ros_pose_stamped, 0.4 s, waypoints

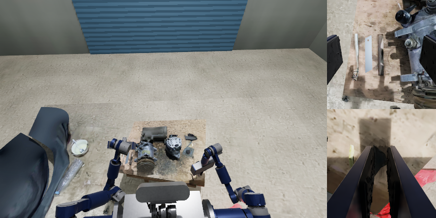R 359 -274 25, 0 1 -100, 37 -93 -1, 10. L 502 228 198, 46 -4 -89, -9 -100 1, 69. Camera -119 6 1230, 68 -3 -73, -5 -100 0
right_pose: {position: {x: 0.3595, y: -0.2740, z: 0.0247}, orientation: {x: -0.982, y: -0.189, z: 0.001, w: 0.004}}
right_gripper: {position: 0.0096}
left_pose: {position: {x: 0.5021, y: 0.2276, z: 0.1982}, orientation: {x: 0.971, y: -0.041, z: 0.236, w: 0.013}}
left_gripper: {position: 0.0695}

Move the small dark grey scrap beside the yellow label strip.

right_pose: {position: {x: 0.3491, y: -0.2841, z: 0.0130}, orientation: {x: -0.994, y: -0.106, z: -0.003, w: 0.001}}
right_gripper: {position: 0.0000}
left_pose: {position: {x: 0.5022, y: 0.2276, z: 0.1983}, orientation: {x: 0.971, y: -0.041, z: 0.237, w: 0.013}}
left_gripper: {position: 0.0701}
